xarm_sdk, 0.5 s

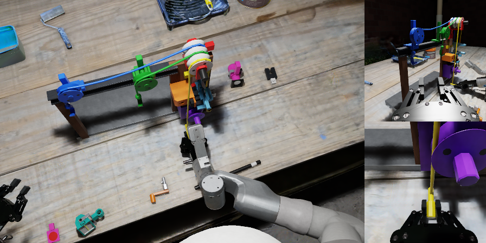R 484 -112 17, 88 -3 -48, -4 -100 0, 14. L 390 341 288, 60 -78 17, -80 -61 0, 23. Camera 119 34 1067, 37 -12 -92, -31 -95 0
right.set_servo_cartesian([484.4, -111.6, 17.5, 179.4, -61.6, -1.6])
right.set_gripper_position(173)
left.set_servo_cartesian([390.3, 340.8, 288.0, 0.7, -80.4, 126.6])
left.set_gripper_position(276)

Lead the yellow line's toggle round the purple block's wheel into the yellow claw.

right.set_servo_cartesian([483.1, -147.8, 36.0, 179.7, -59.7, -1.7])
right.set_gripper_position(0)
left.set_servo_cartesian([390.2, 340.7, 288.0, 0.8, -80.4, 126.5])
left.set_gripper_position(281)
